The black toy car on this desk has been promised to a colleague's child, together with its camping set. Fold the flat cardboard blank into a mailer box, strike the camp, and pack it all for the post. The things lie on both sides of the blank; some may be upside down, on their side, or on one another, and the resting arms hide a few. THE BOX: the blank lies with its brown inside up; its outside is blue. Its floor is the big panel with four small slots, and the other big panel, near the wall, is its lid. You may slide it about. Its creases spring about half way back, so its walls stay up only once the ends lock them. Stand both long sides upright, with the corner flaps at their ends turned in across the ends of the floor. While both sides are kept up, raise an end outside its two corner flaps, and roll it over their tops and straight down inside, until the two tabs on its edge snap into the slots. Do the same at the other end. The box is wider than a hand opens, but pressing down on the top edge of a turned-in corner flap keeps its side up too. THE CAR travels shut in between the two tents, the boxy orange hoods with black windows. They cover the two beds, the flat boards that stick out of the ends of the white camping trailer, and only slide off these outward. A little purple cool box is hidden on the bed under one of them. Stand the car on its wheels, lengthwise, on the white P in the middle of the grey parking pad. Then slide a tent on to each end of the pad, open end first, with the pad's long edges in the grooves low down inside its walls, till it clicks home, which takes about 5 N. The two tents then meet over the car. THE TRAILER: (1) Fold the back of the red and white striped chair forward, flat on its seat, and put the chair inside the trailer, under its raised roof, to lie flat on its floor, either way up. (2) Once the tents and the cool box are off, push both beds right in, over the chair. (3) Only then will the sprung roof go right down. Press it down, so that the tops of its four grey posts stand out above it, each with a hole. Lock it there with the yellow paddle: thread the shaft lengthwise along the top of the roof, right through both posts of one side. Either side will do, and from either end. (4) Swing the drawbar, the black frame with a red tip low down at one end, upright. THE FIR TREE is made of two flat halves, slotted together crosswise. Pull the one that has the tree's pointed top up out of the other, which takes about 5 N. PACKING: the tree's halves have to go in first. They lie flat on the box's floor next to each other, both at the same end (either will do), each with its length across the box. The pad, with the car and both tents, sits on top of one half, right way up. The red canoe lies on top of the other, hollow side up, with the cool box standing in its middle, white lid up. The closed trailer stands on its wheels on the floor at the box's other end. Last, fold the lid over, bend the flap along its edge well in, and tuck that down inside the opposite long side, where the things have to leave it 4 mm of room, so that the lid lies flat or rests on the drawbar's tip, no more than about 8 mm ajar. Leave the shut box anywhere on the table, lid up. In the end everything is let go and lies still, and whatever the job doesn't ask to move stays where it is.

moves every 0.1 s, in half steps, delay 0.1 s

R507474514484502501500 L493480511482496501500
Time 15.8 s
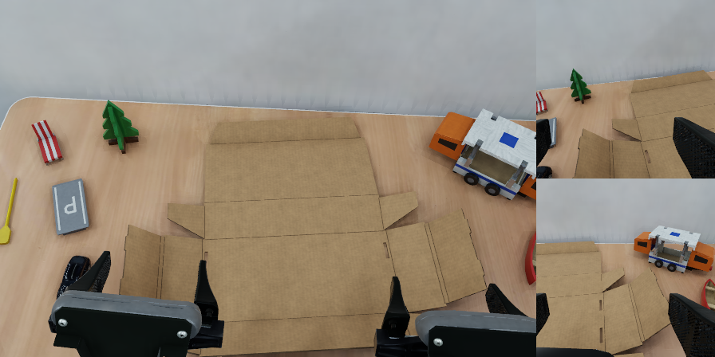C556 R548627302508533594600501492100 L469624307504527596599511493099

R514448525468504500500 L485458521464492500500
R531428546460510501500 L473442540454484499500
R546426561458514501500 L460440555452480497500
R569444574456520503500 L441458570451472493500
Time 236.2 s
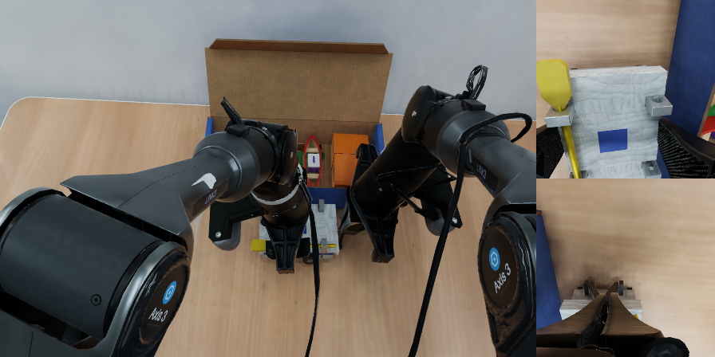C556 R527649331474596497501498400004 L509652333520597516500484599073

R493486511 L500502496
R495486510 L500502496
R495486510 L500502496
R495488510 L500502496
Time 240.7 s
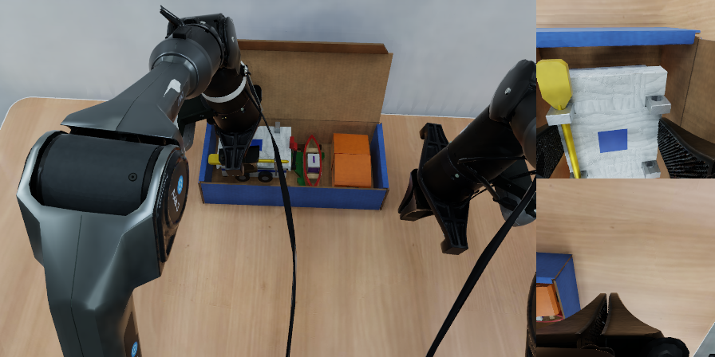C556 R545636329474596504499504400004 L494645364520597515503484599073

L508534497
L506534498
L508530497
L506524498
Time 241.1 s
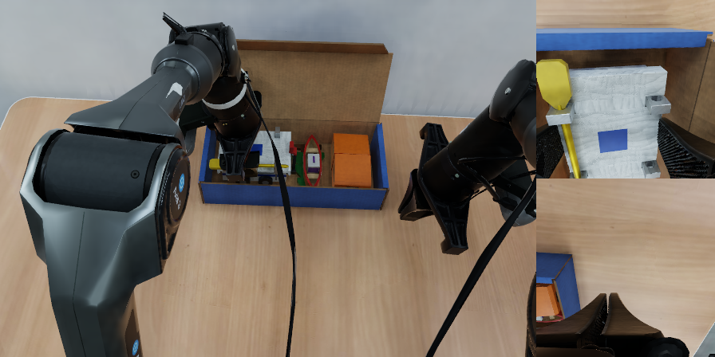C556 R545636329474596504499504400004 L494648363520597515503484599073

L506518498
L506516498
L506516498
L506516498
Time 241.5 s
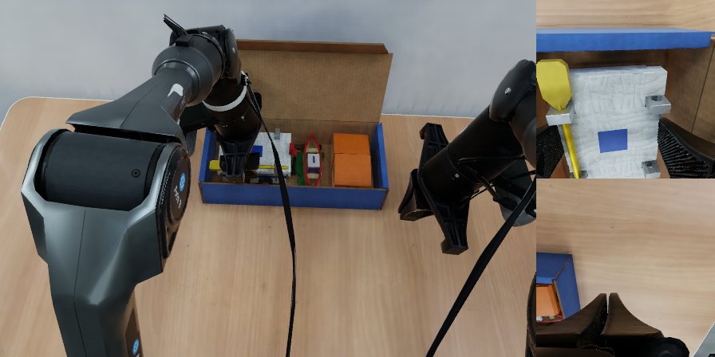C556 R545636329474596504499504400004 L494649364520597515503484599073

L506514498
L506510498
L504504500
hold
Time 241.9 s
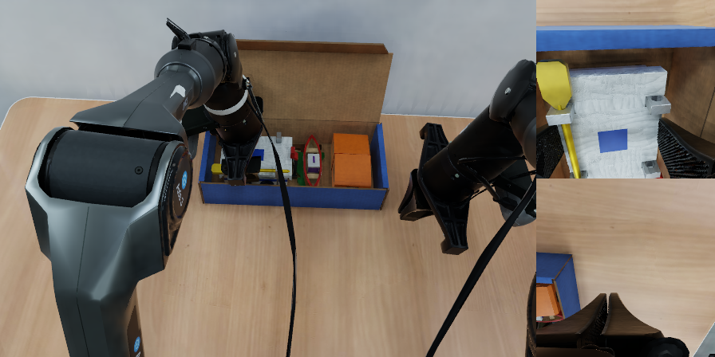C556 R545636329474596504499504400004 L494651363520597514503485599073

hold
hold
L500500500500500500514
L500500500500500500508
L498500500500500500505
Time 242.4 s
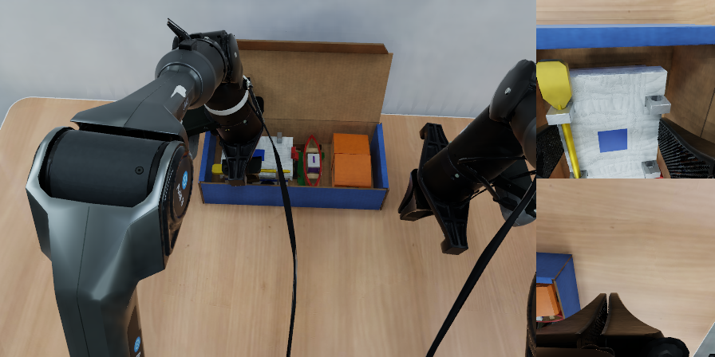C556 R545636329474596504499504400004 L495651363521597514503485599078

hold
hold
hold
R470500502511466481496 L493478492
R440500502522432462500 L487454487
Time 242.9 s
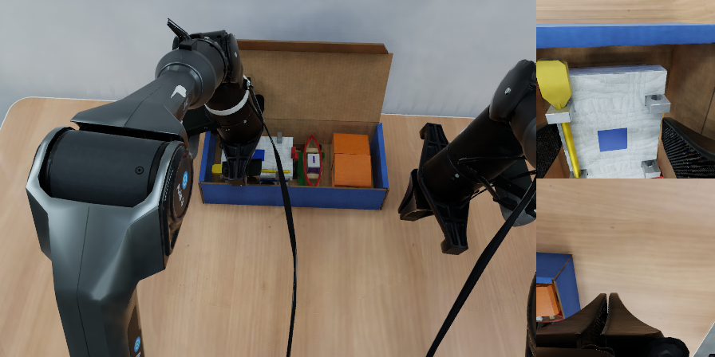C556 R544636329475597503500504400002 L495651363521597514503485599081

R420500505531406452500 L486422473
R419500511537398451500 L485400463
R419498513539398453500 L486376471514500499500
R417496514541398457500 L487360481526500498500
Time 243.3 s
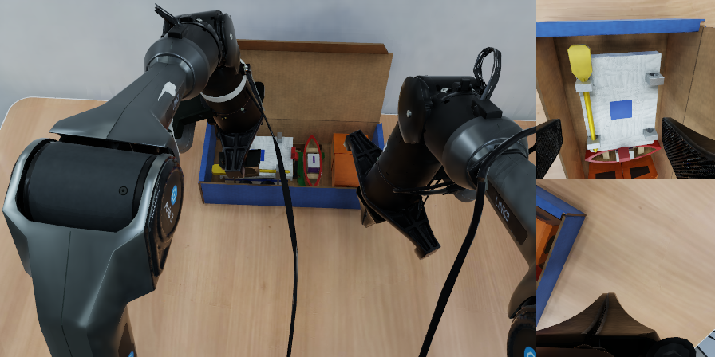C556 R531637327496599509551510414000 L495639360522596515505483598081

R415494514541398461500 L487346489536498496500
R411494514542398463500 L488340495542498495500
R409494514540400465500 L485350513546500497493
R407492514540400467500 L482362531548502499493
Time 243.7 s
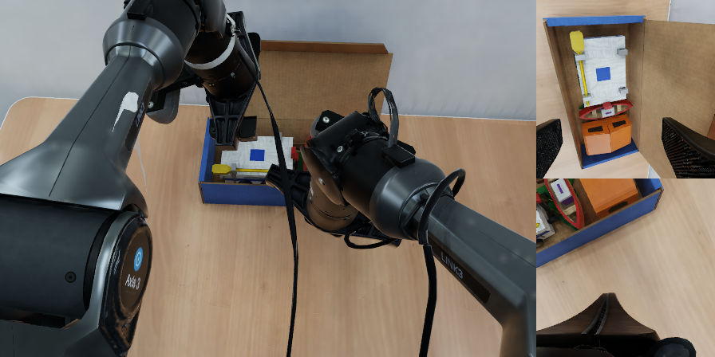C556 R517637327507595530591507458000 L494614359526590534504463593079

R435492512527432480500 L475404576553506506463
R463492511515464491500 L468436614555508512465
R485494509508488499500 L462470643555510520460
R491496509506494502500 L458494657554512526465
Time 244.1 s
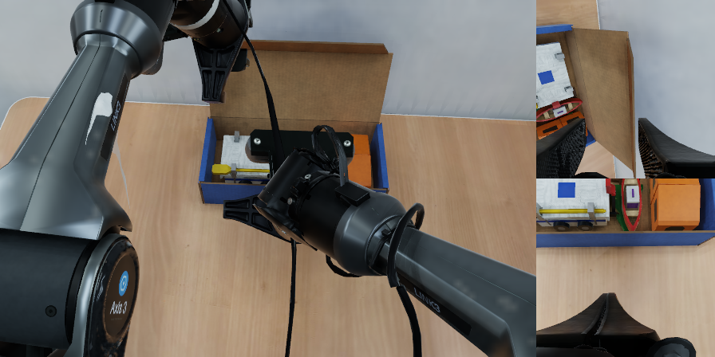C556 R509637328505590543600499492000 L492599371526577558508439579036

R490496507504496502500 L466542619530510522471
R490496507504496502500 L475576578507506516488
R492496507 L486560537497502508500
R494496506 L491530517
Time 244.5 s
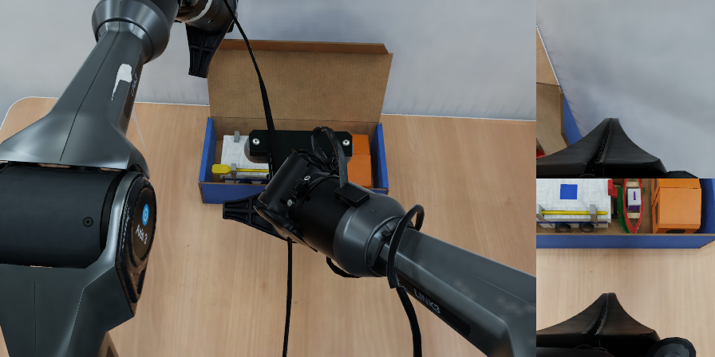C556 R508636328504590544600499493000 L487608389521571567519430569000

R496498504 L495502508
L494492506
L494494506
L494494506
L494494504
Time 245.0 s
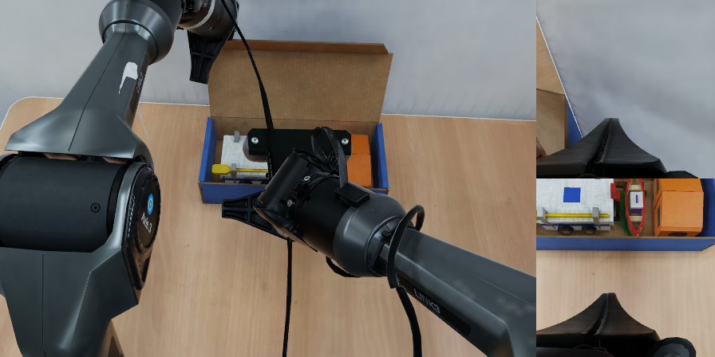C556 R508636329504589545600499494000 L487610390521572566520431570000

L494496504
L496498502
hold
hold
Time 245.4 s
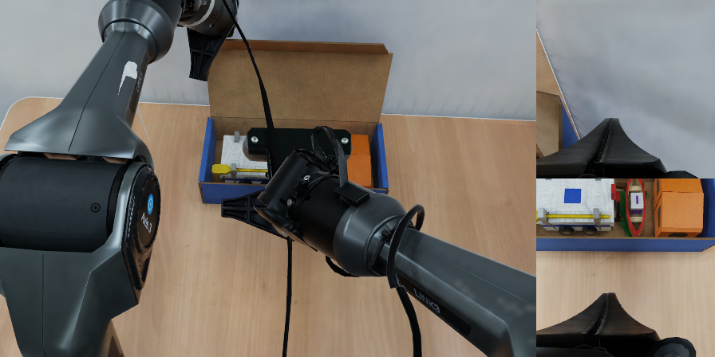C556 R508636329503589545600499494000 L487609390521572566520430569000

hold
R502508504 L497516490
R505516508 L499530480
R503522512 L497538462498506500500
R505524512 L498532448498512500500
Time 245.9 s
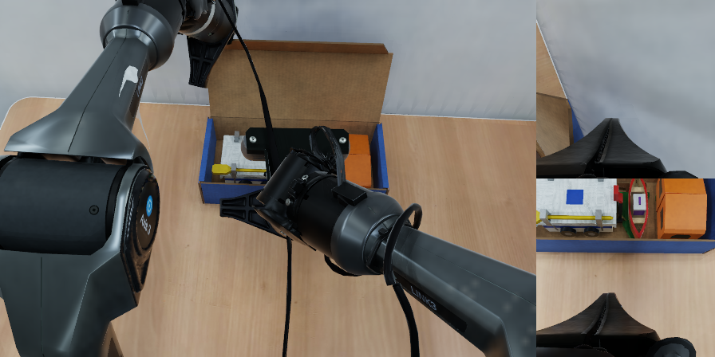C556 R507637330503589546600500495000 L486612389521571567521430568000

R509528509 L499532430494526500500
R509528509 L500534416490536503500
R509530507 L500538416492544503500
R509530507 L504538416492548501500
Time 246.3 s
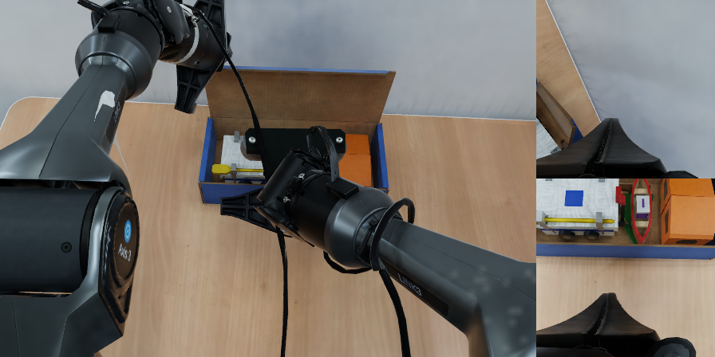C556 R507640332502589546600499496000 L485616379529572563531431565000

R509530507 L507544421496550498500
R509530507 L509548425498550498500
R509528507 L510552433500544496500
R510524505 L510548443502536494500
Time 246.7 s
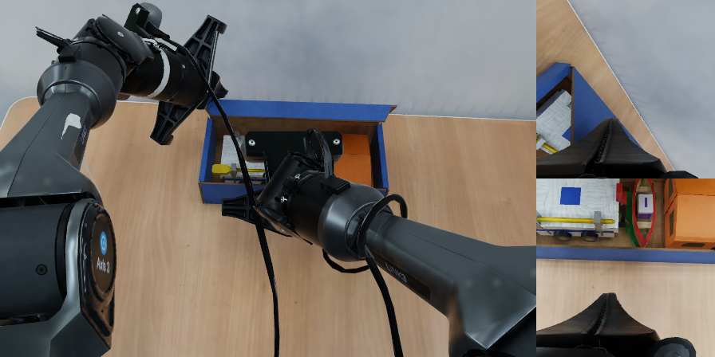C556 R507643334502589546600499497000 L484622369543573553547432556000

R510520503 L511540453501528492500
R510516499 L512528465499520492500
R508514497 L512526471499516492500
R510512495498506500500 L512528475497512492500
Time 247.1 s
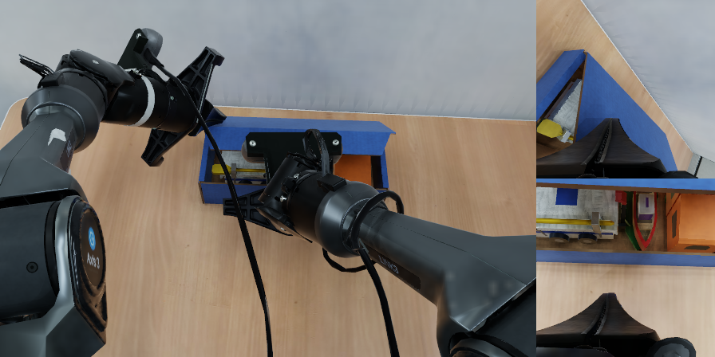C556 R507645336502589546600499497000 L483627364550571549553429547000

R510510495498506500500 L512530475495512492500
R510510493 L512528477495510492500
R508510493 L510526477495510492500
R508506495 L510526477495510492500
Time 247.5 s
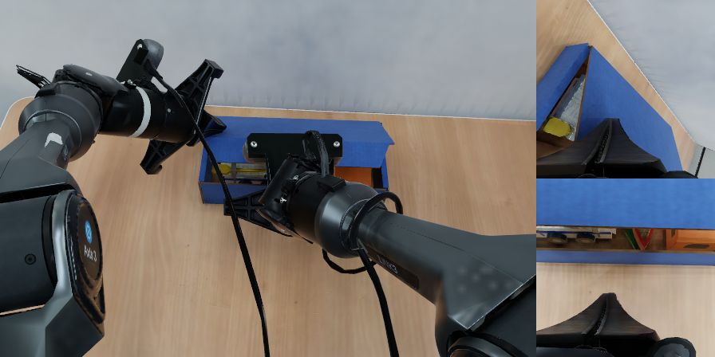C556 R508646336503589546600499495000 L483630362554569548555428542000

R504504498 L510526477493510492500
L513522479494508494500
L513516483494504494500
L513510485494502494500
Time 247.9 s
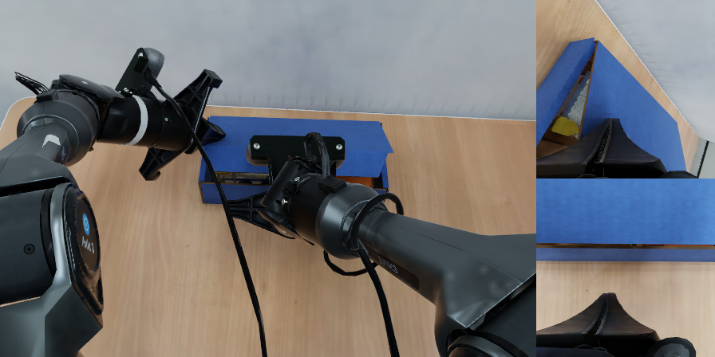C556 R508647335503589545600499494000 L483633360556569546556428540000

L511508485493502492500
L511508487493502492500
L511510485496502494500
L511508487496502494500
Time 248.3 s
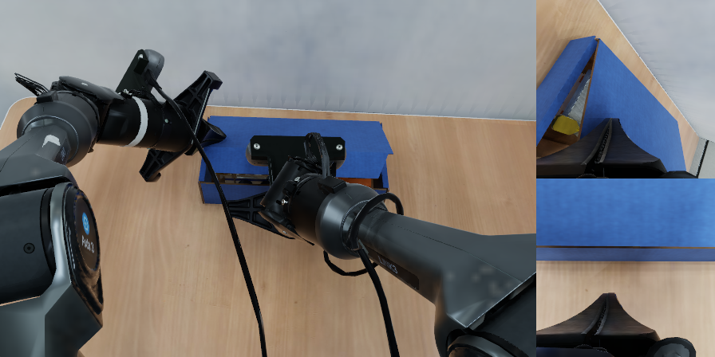C556 R508647335503589545600499494000 L483633360556569545555428541000

L507504491
L506500496
hold
hold
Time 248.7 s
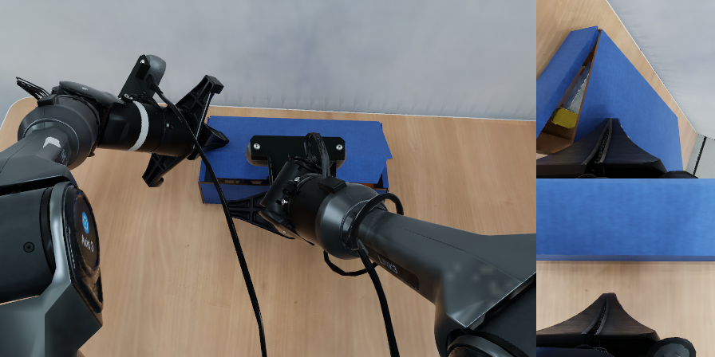C556 R508647335503589545600499494000 L484634359558568544554427542000

hold
R501512518510500499500 L502494502
R502524536520500499500 L504488506
R501520548516500501500 L505486508
R498508552510498501500 L503484510
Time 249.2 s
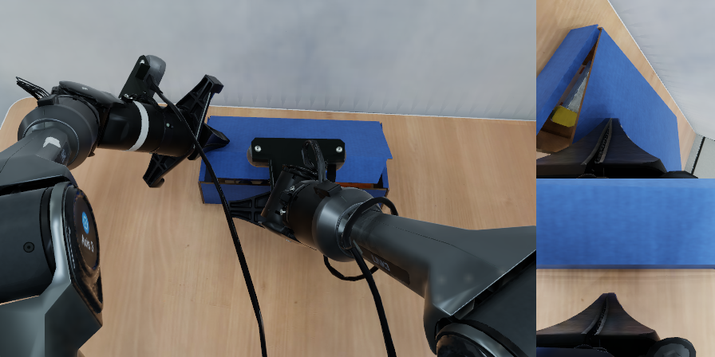C556 R509649338504586550600499494000 L484634359559568544553427543000

R499496548 L501486516
R497490544 L501488522
R497488550 L503490540
R498490558 L504490554502504504500
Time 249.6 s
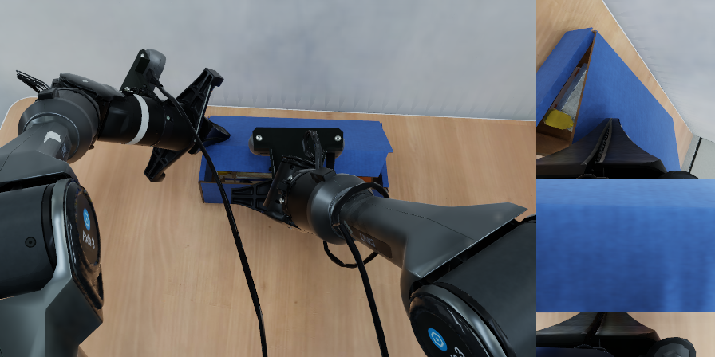C556 R509651345504585552600498494000 L485633361559568543553427543000

R499488568504502502500 L502490564502504504500
R500488564 L502492560502504504500
R501490548 L503492544
R503490542 L502492536
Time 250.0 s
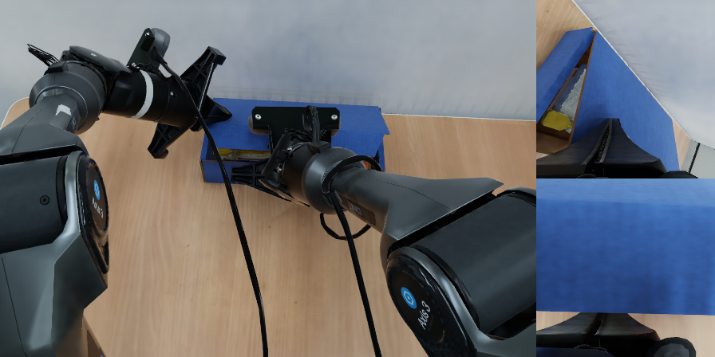C556 R509651353504585553600499494000 L485632369559568543553427543000

R503490538 L502492532
R502488536 L502492532
R502488526 L502494524
R503490522 L501494520
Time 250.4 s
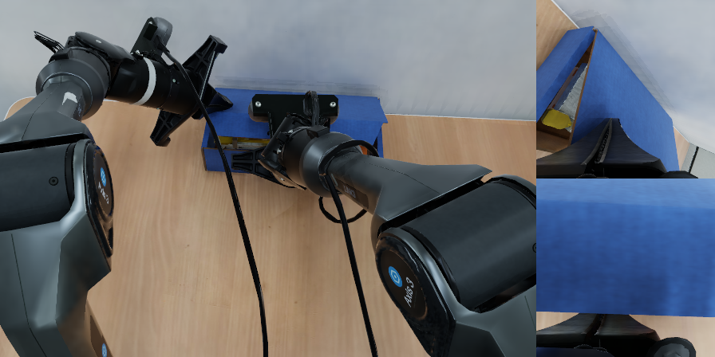C556 R509651359504585553600499494000 L485632375559568542553427543000

R504490524502504502500 L501492520504502504500
R504490524 L503492520504502504500
R504490524 L503492518504502504500
R504490526 L503492514
